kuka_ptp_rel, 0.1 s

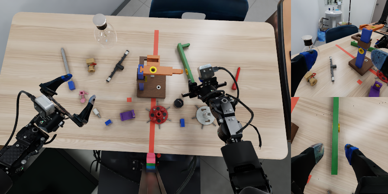R joints 15 24 -23 63 25 9 -25, 380 -165 57, 66 23 -71, 33 -95 0, 36. L joints 16 -69 28 86 -43 -19 -50, 282 214 232, 79 -61 1, -61 -79 -1, 92. Camera 143 19 762, 22 1 -98, 6 -100 0

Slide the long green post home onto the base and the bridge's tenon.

R: PTP_REL {A1 0.08, A2 -0.06, A3 -0.01, A4 -0.09, A5 -0.02, A6 0.02, A7 -0.07}
R: GRIP(36.3)
L: GRIP(92.4)
